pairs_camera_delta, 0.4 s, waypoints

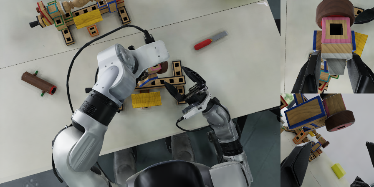R 100 -45 665, -74 -65 -16, 57 -49 -67, 70. L 10 -65 621, 32 -1 95, 37 92 -12, 31. Camera 834, 0 -17 -99

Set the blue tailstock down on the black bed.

R: position x=-8 y=-1 z=+3 rotation rx=+9.7 ry=+8.9 rz=+1.2 grip=-1 | L: position x=-8 y=+2 z=+13 rotation rx=-1.7 ry=-1.9 rz=-1.9 grip=-31
